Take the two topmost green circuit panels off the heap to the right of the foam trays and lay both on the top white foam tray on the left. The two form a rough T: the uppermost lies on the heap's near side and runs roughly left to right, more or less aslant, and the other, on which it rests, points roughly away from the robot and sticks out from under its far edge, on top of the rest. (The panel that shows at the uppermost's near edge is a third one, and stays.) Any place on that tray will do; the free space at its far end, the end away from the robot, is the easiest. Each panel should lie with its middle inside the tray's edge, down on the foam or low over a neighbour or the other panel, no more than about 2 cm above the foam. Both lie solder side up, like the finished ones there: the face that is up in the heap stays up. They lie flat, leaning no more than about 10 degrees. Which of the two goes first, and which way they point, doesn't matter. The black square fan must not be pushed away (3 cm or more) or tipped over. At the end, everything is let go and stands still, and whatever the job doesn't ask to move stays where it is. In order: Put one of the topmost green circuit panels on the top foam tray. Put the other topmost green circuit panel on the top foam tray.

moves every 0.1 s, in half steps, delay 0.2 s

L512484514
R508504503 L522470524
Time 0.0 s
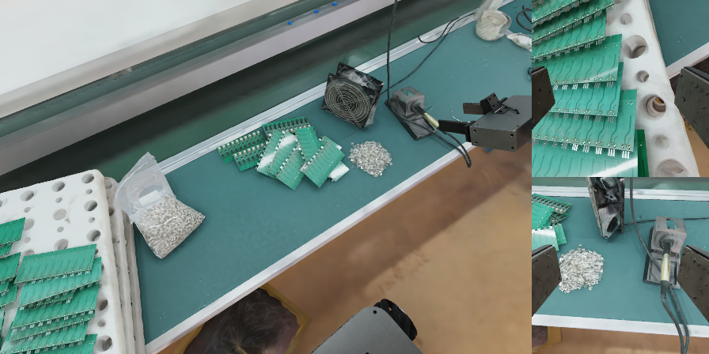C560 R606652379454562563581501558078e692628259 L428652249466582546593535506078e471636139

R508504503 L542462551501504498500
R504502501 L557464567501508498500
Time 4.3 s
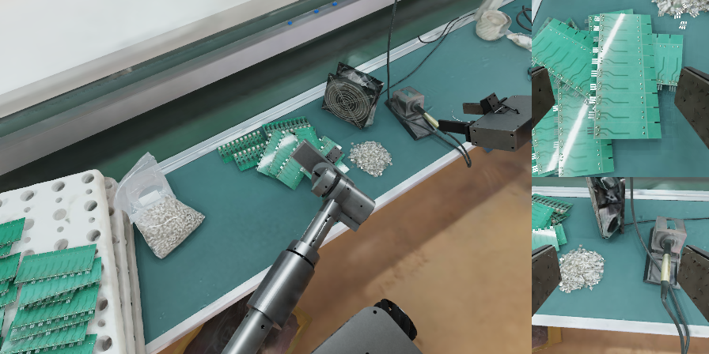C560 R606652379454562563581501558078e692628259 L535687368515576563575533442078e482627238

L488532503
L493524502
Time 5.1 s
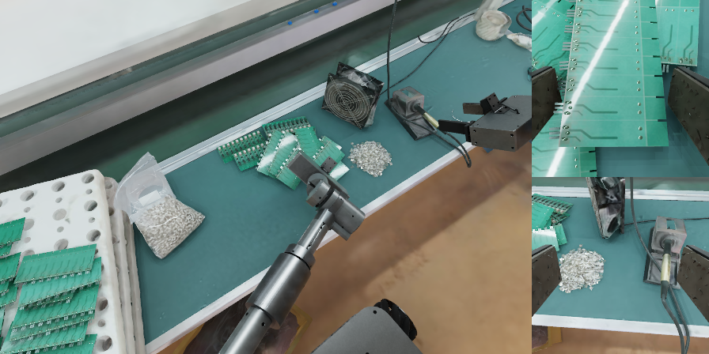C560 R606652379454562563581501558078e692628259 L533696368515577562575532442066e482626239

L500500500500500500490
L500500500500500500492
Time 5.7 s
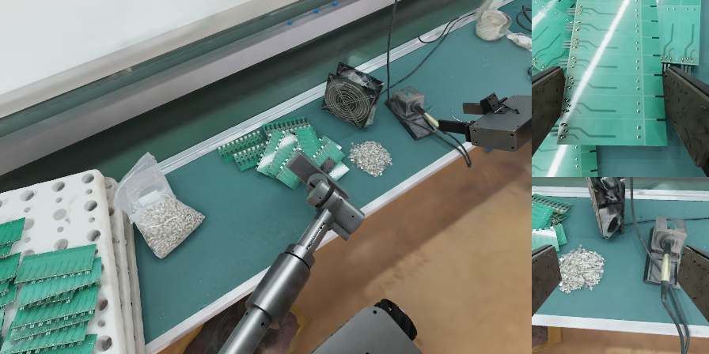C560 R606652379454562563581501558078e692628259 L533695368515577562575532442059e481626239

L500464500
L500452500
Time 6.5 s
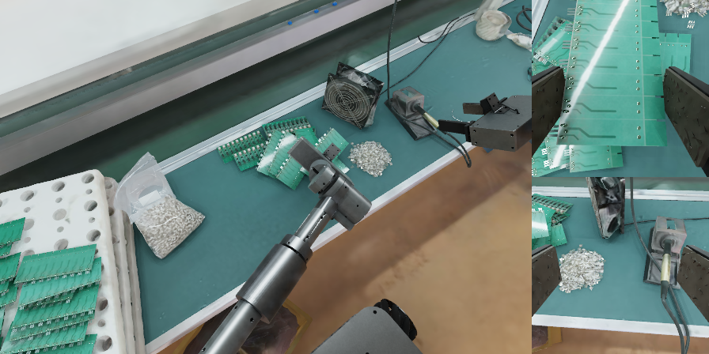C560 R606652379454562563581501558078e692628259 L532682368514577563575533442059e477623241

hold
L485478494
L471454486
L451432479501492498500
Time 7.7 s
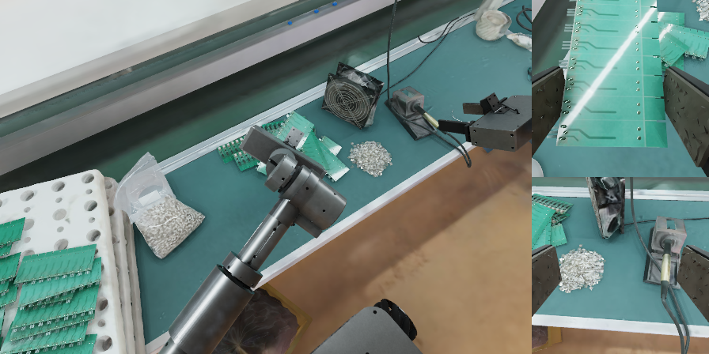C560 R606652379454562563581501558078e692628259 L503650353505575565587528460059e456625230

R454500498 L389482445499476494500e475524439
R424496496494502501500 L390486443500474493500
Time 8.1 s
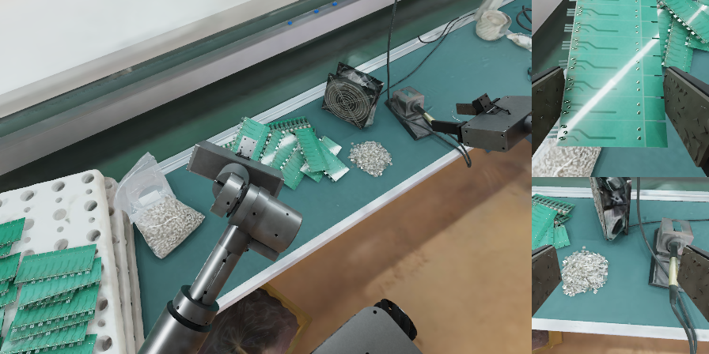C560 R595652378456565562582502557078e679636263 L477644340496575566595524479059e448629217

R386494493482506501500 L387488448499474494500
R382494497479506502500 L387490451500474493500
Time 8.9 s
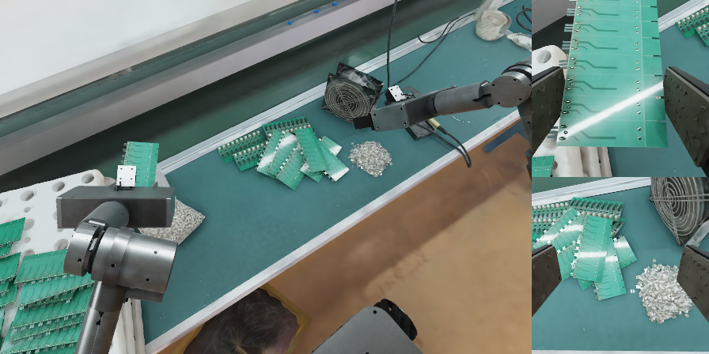C560 R550656381460581543588520544078e631646295 L429640322479575562598515515059e438630198

R417538561480506503500 L379504472501480496500
R426548562482506501500 L380504473501482496500
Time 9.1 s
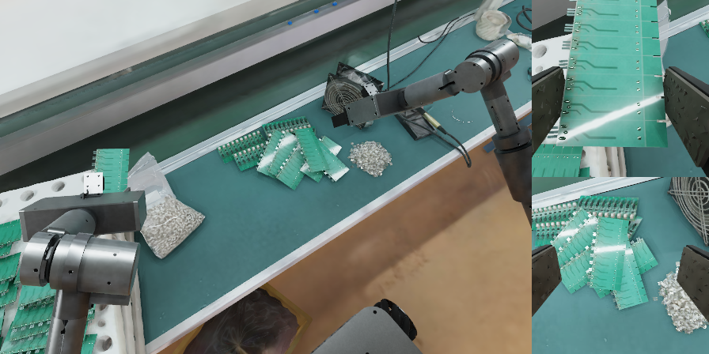C560 R540660386461584537589523540078e624644303 L416640319475576560596514523059e436629195

R429554562482506501500 L382506475501484496500
R445560547486504499500 L399514478500488497500
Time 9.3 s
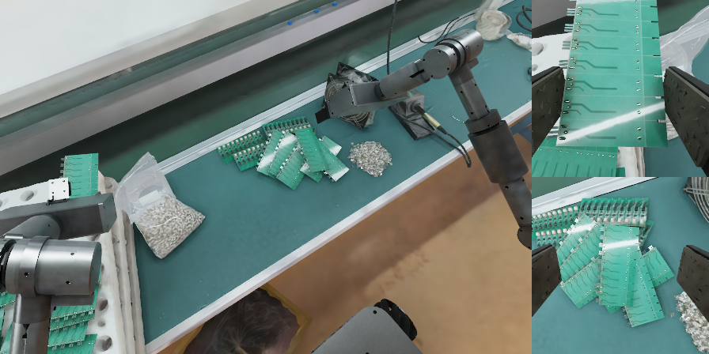C560 R535664391462586534589525537078e620642309 L406641317473576559595513528059e435628194

R460560530490502500500 L417522481500490497500
R478552513 L450530490
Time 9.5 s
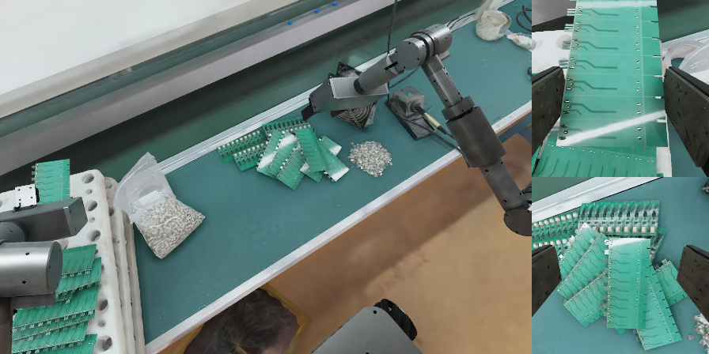C560 R528670396462588529590527534078e616640314 L395642314471576558594511533059e433627192

R489542504 L478534496
R497522500 L492520497
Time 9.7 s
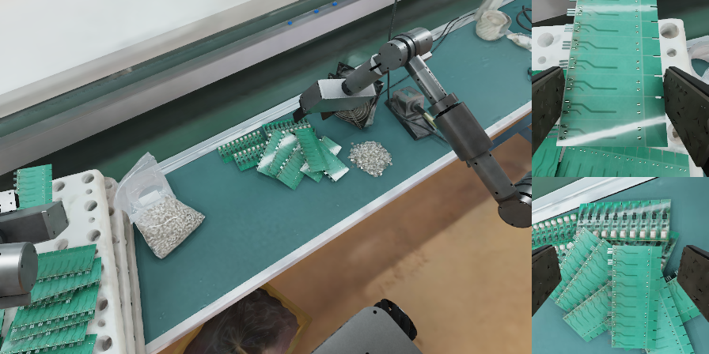C560 R526677398462589527590528533078e614639315 L389645313470576557593511535059e432627191

R500506500 L498506499
hold
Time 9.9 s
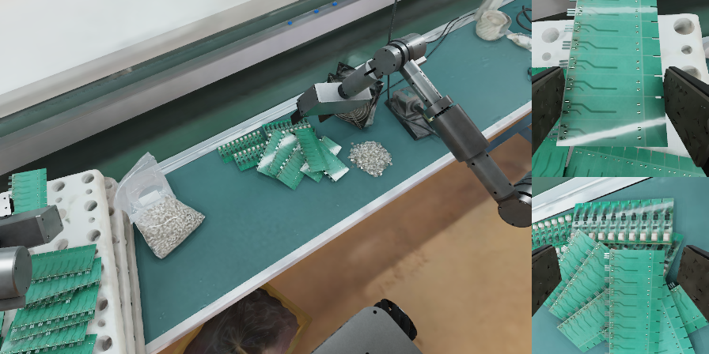C560 R525679398462588528590528533078e614639315 L387648313470577557593511535059e432627190

hold
hold
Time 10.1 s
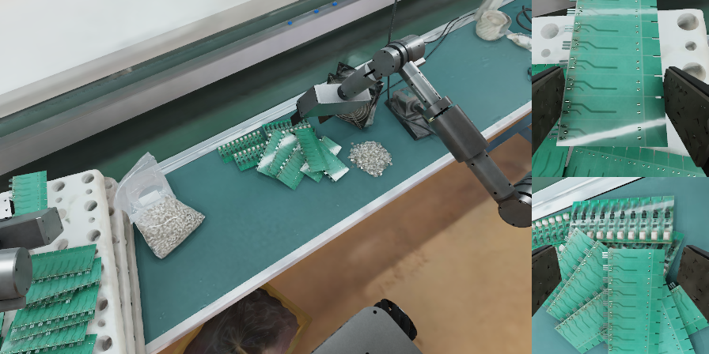C560 R525679398462588528590528533078e614639315 L387648313470577557593511535059e432627190

R502516501501502498500 L498514503
R504530501502502497500 L494528505
R506544502504502495500 L492540507
R505550504505504494500 L494544508499500502500
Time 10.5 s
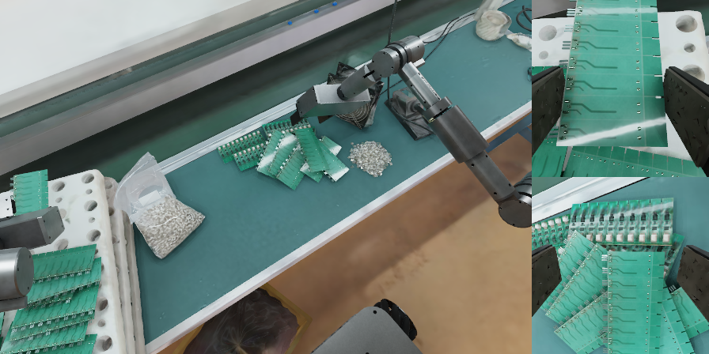C560 R525681399463588529591527532078e615640315 L387650314470576557593510535059e433627190

R499548502504504495500 L496542505
R494542501 L499538502
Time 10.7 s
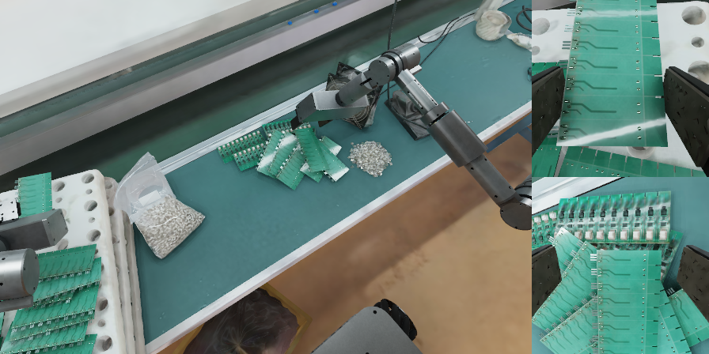C560 R526686399465589531592525531078e615640314 L386654315470576557593511535059e434628190

R493532500 L501530498
R494522501 L501522498
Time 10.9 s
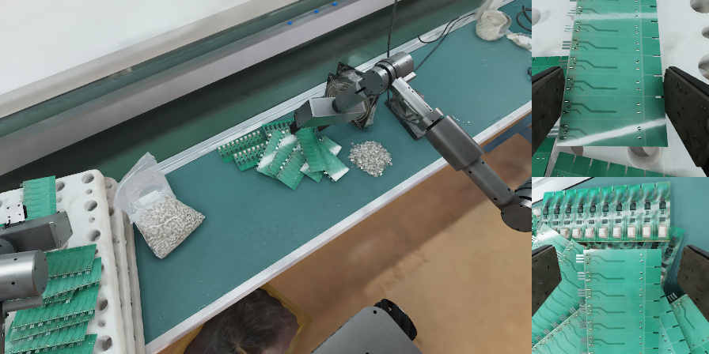C560 R525691400466589532592524531078e616640314 L386658315470576557593511535059e435629189

R497510500501500498495 L500512500500500500514
R500504500501500498495 L500502500500500500509
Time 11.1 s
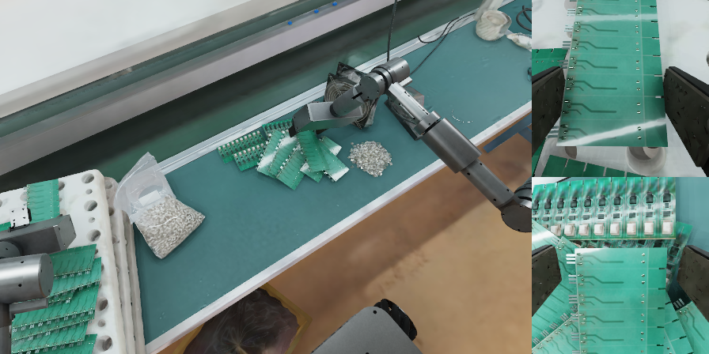C560 R525694399467589532592524531077e616640314 L386661315470576557593511535063e435630189

R500502500500500500490
R500500500500500500490
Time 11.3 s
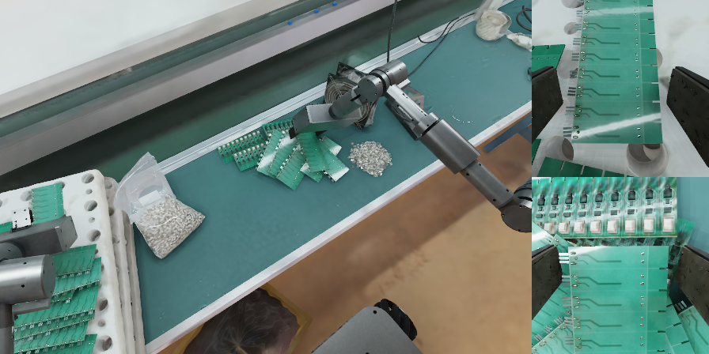C560 R525694399467589532592523531074e616640313 L386661315470576557593511535070e435630189

R500500500500500500490
R500500500500500500490
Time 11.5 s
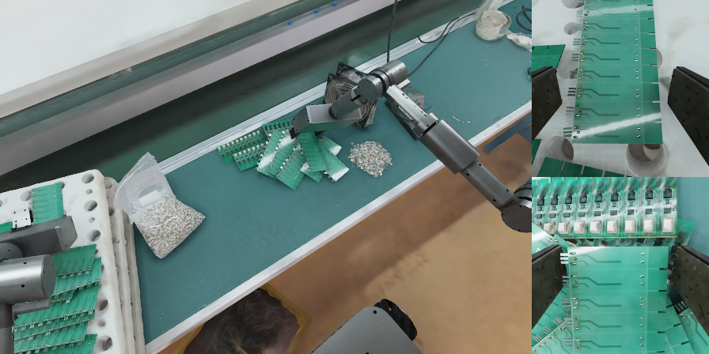C560 R525694399467589532592523531065e616640313 L386661315470576557593511535069e435630189

R500500500500500500490
R500500500500500500492
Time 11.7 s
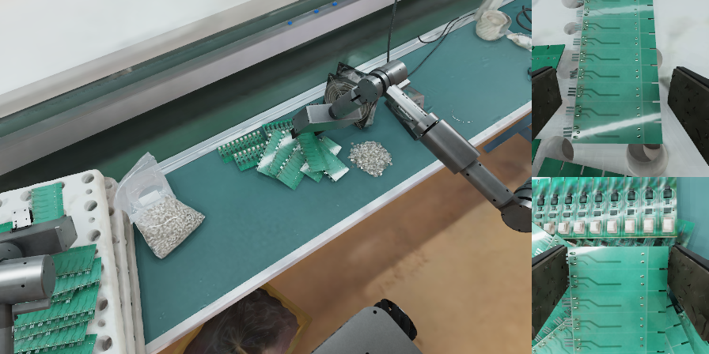C560 R525694399467589532592523531060e616640313 L386661315470576557593511535069e435630189

R500500500500500500493
R500500500500500500495
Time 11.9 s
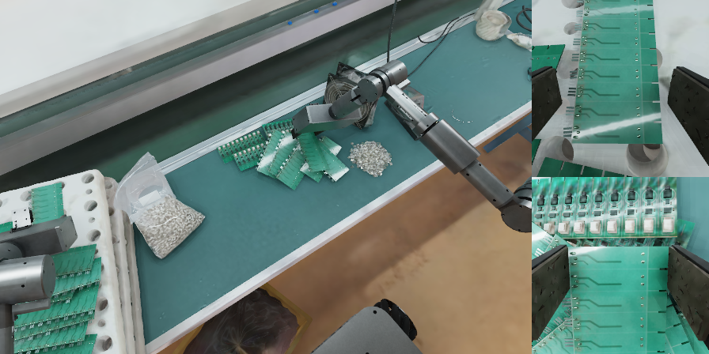C560 R525694399467589532592523531059e616640313 L386661315470576557593511535069e435630189

R500500500500500500505
R500488500 L500490500
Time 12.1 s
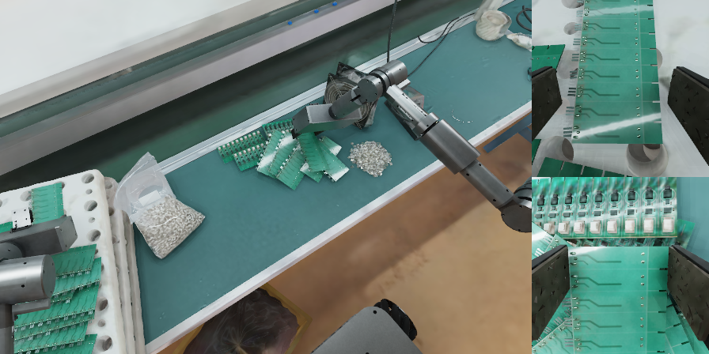C560 R525694399467589532592523531059e616640313 L386661315470576557593511535069e435630189

R500478500 L500478500
R500464500 L500462500
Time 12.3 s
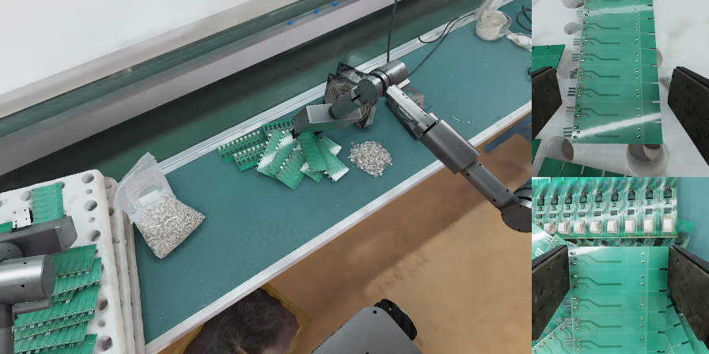C560 R525694399467589532592523531059e616640314 L386661315470577557593511535069e435630189

R500452500 L500452503
R499452502 L499452502
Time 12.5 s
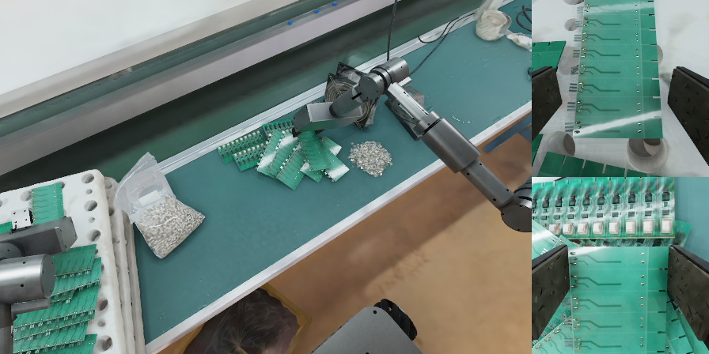C560 R525689399467589532592523531059e615640314 L386657314470577556593512534069e434629190

R499458502 L499456502
R499476502 L500474500
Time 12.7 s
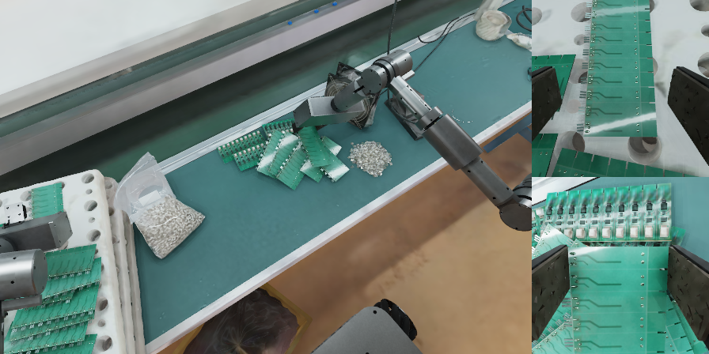C560 R525685399467589532592523531059e614640314 L386654314470577556593512534069e433628190

R500492500 L500492500
hold
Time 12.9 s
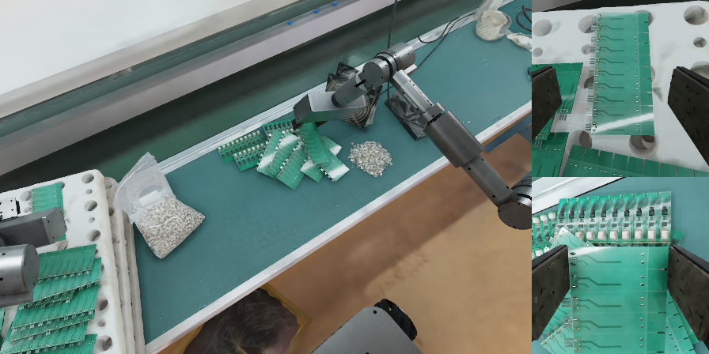C560 R524682399467589532592523531059e614639315 L386650315470577557593512534069e432627191

hold
hold
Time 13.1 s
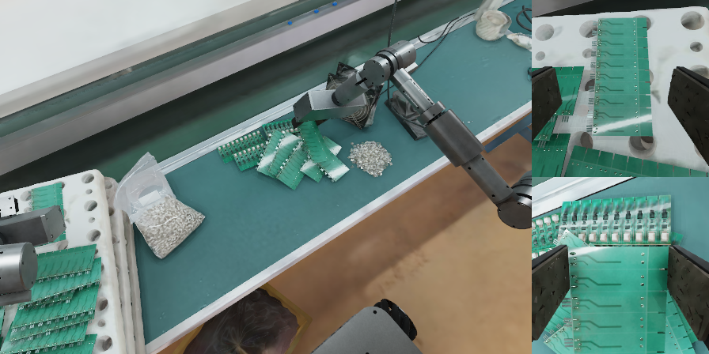C560 R525682399467589532592523531059e614639315 L386650315470577557593512534069e432627191

R490488493 L525494506500500500509
R481474486 L550490510500500500509
R469460477498504499500 L579486514500504500500
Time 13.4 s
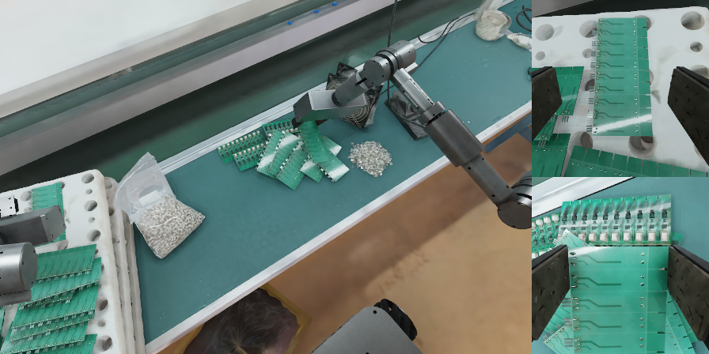C560 R524681398468589532592523531059e613639315 L389649315469577556593511535076e433627192

R461454471497508498500 L596482519
R452454467496508495500 L611484522499506502500
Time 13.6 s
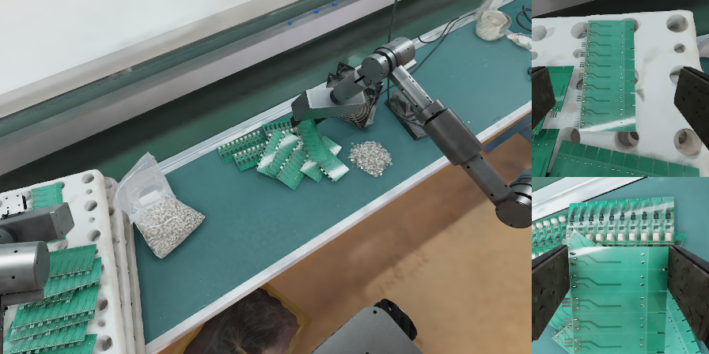C560 R522678397469589532593522529059e610637315 L395648316470577557593511534077e434628193

R449458465496510495500 L618486523499508502500
R444460461496510495500 L621488525499508502500
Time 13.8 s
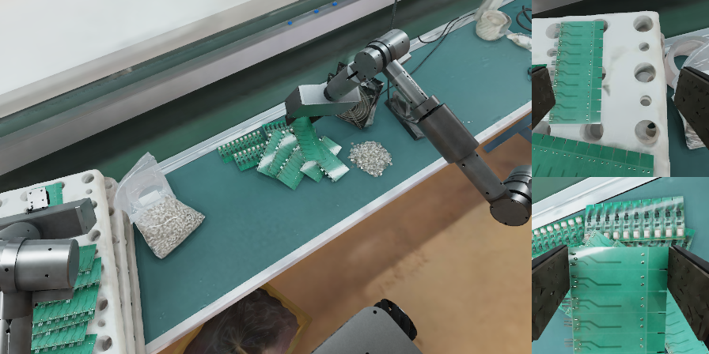C560 R516672393471590532595521524059e605634315 L410646319471577557594512532077e438630196

R441466459496510495500 L620490527499508502500
R439472457496510495500 L621494528499510502500
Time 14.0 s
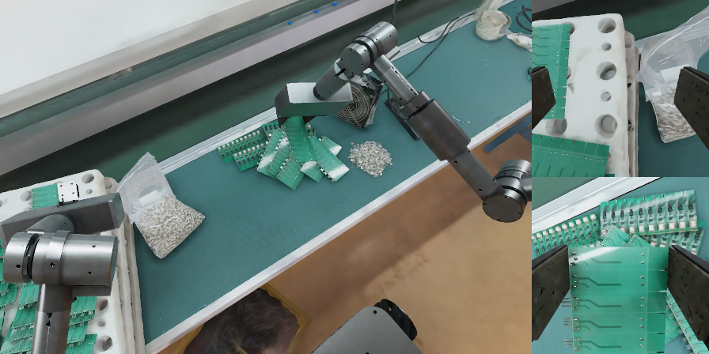C560 R510668388475592531596520520059e599630316 L422645321472577557595512529077e441631199

R438478456496510495500e457462518 L621496528499510502500
R444484461498506496500e466466519 L621500528499508502500
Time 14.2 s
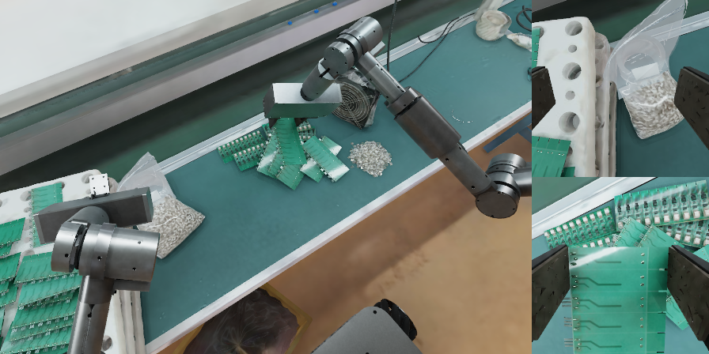C560 R506666385477592531597519517059e595627316 L432644323473577558595513527077e444632202

R451486469500504497500 L620502529499508502500e554514545
R463490475 L622504531499510502500e558512543
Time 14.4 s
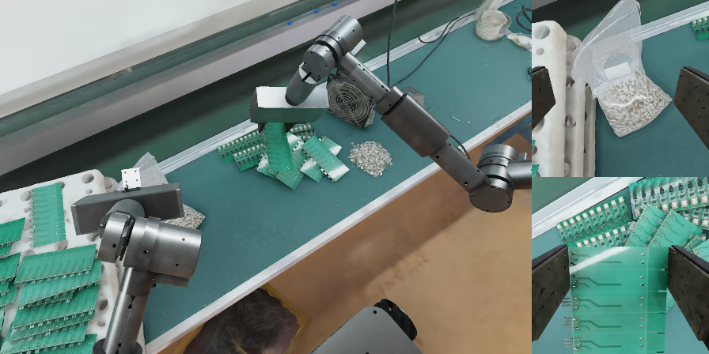C560 R499665380479593530597517514059e592624318 L444645326475577558596514524077e448634207

R470492483 L623506529500510500500
R484498491 L620508529500508500500
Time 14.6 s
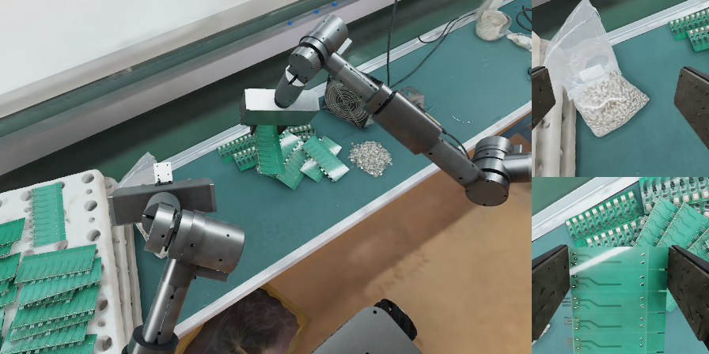C560 R496664378480593530598516512059e589621318 L457644329476577559597514521077e453635211

R495498496 L620508529499508502500
Re504500515 L619510534499508502500
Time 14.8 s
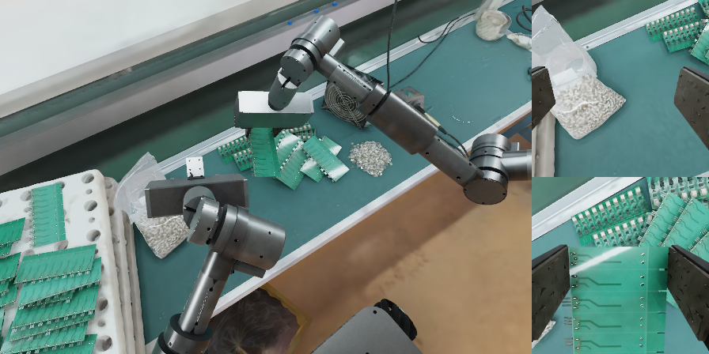C560 R494664377481593530598516513059e588620318 L470645332478577560597514518077e459635216

Re504500518 L617512534499506502500
L597516537499506502500
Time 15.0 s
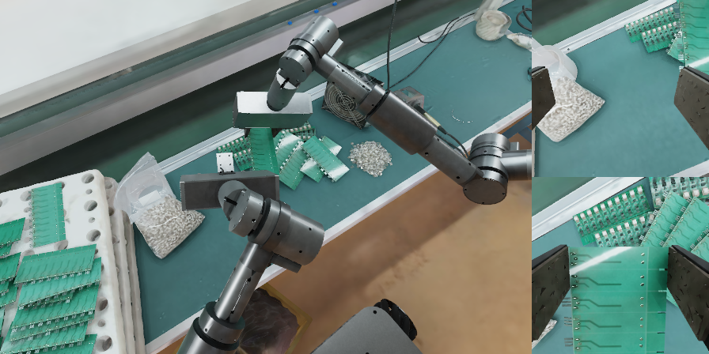C560 R493663376480593530598517513059e588620319 L482647336479578560598514515077e464635220

L579518538
L551518535
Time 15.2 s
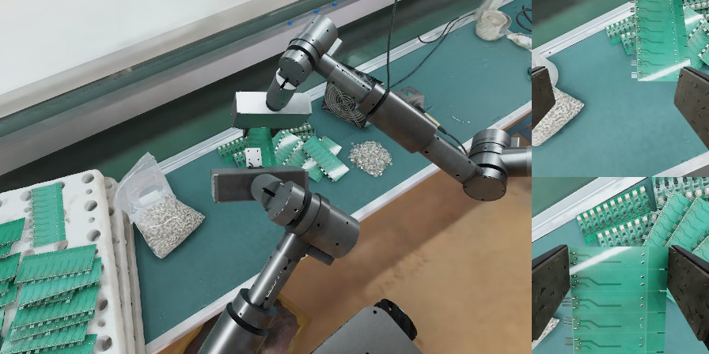C560 R494663377480593531598517512059e588620320 L495649340480578559598515513077e471634226

L527520530
L511512516
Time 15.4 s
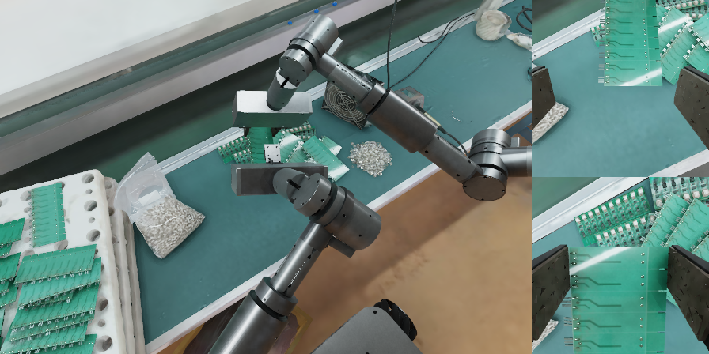C560 R493663376480593531598517513059e588620320 L498651344480578559598515513077e473633228

L504502505
hold
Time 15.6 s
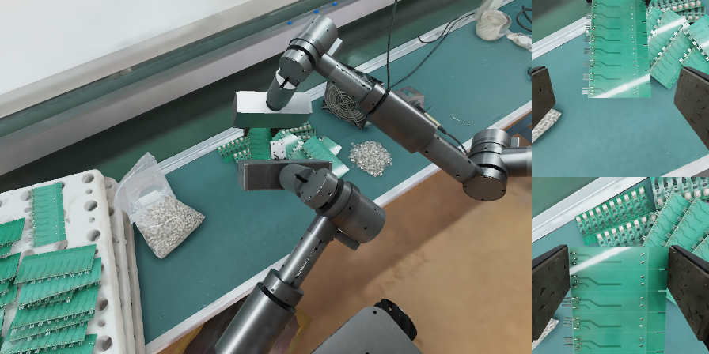C560 R493663376480593531598517513059e588620320 L499653345480578559598516513077e474632229

hold
hold
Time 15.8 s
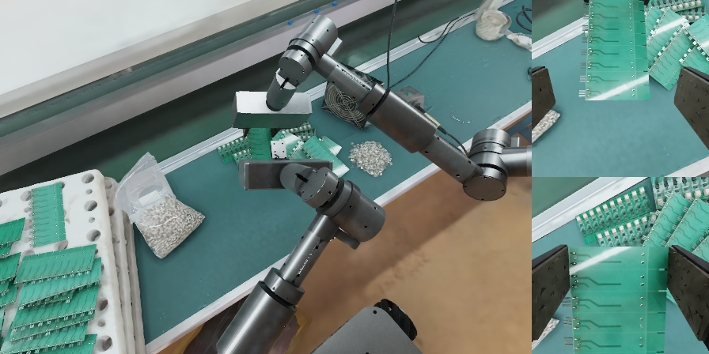C560 R493663376480593531598517513059e588620320 L499653345480578559598516513077e474632229

hold
L497508508
L495518516
L493528522500500503500
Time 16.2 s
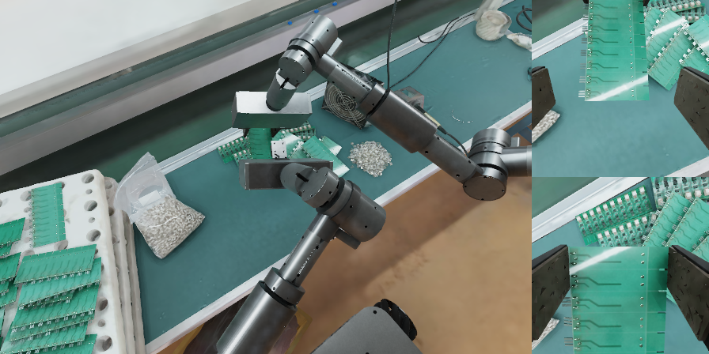C560 R493663376480593531598517513059e588620320 L499653346480578559598516513077e474632229

L491532526
L492528524502500501500
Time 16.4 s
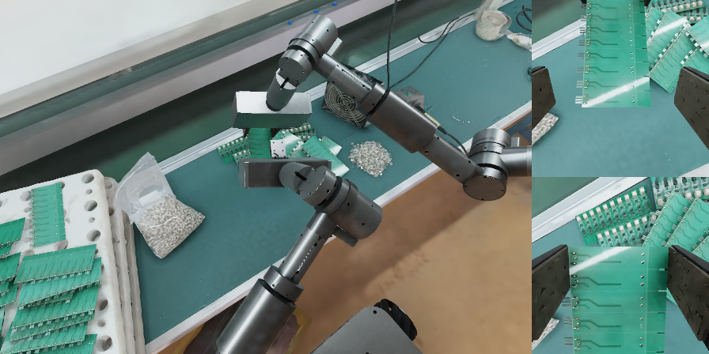C560 R493663376480593531598517513059e588620320 L498656348479578559598516513077e474632230

L495524521
L495520516e488492509
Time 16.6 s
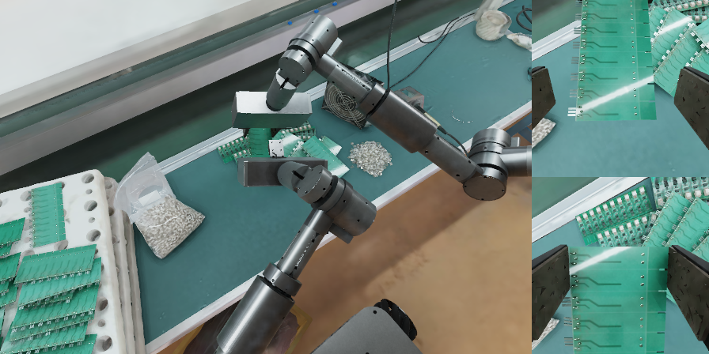C560 R493663376480593531598517513059e588620320 L498659351479577560598516513077e474632230

L496514512e488490509
L495506506500500503495
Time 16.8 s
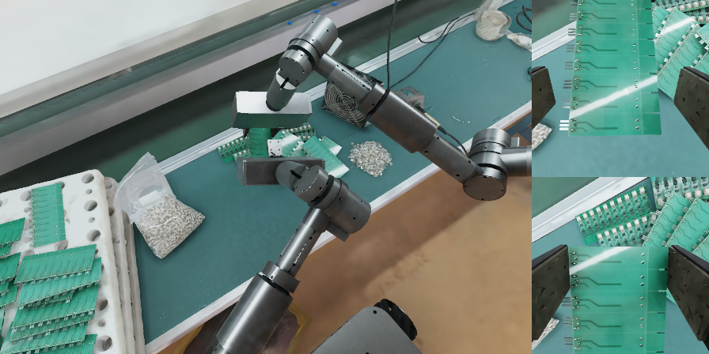C560 R493663376480593531598517513059e588620320 L498661352479577560598516513077e473631231

L499502502499500502495
L502500501500500500490
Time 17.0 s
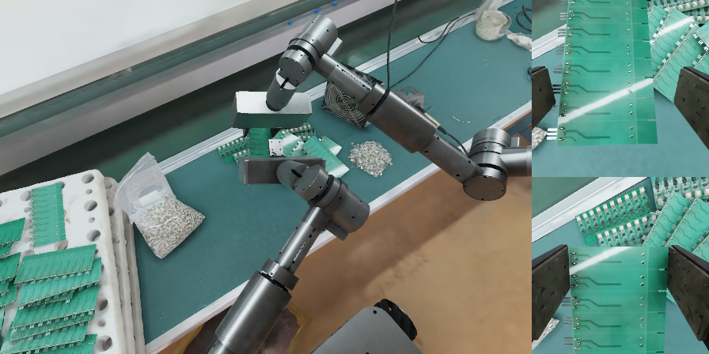C560 R493663376480593531598517513059e588620320 L498662353479577560598517513075e473631231

L500500500500500500490
L498500499500500500490
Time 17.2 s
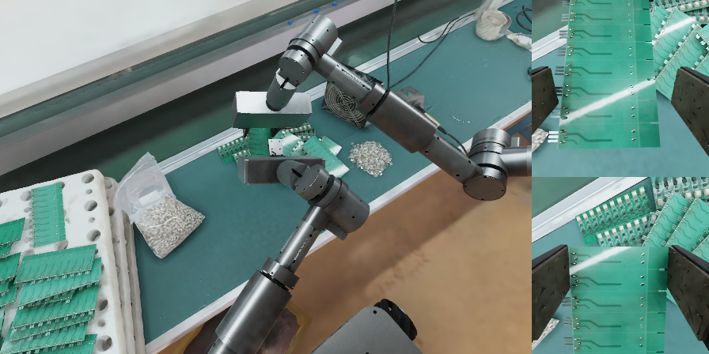C560 R493663376480593531598517513059e588620320 L498662353479577560598517513068e473631231

L500500500500500500490
L500500500500500500490
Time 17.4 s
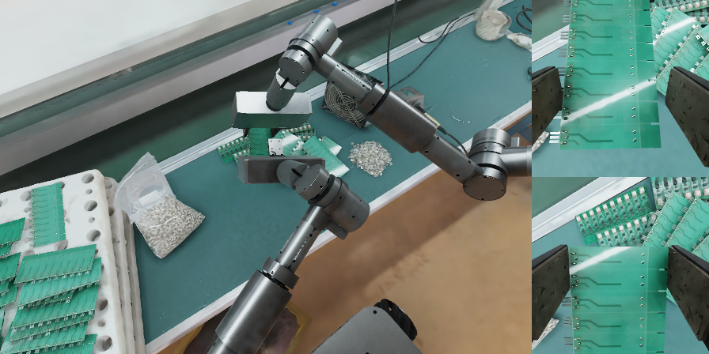C560 R493663376480593531598516513059e588620320 L497662353478577560598517513061e473631231

L500500500500500500492
L500500500500500500495
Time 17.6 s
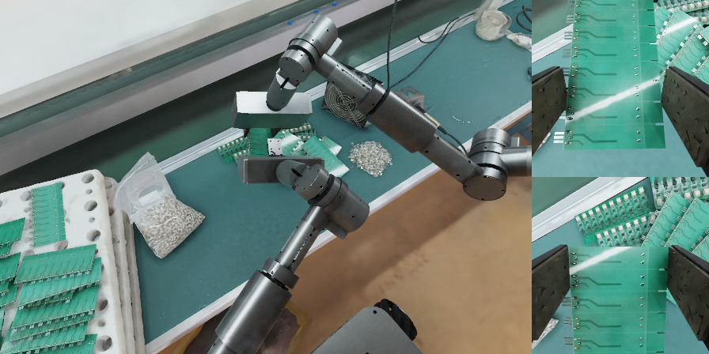C560 R493663376480593531598516513059e588620320 L497662353478577560598518513059e473631231

L500500500500500500495
L500500500500500500505
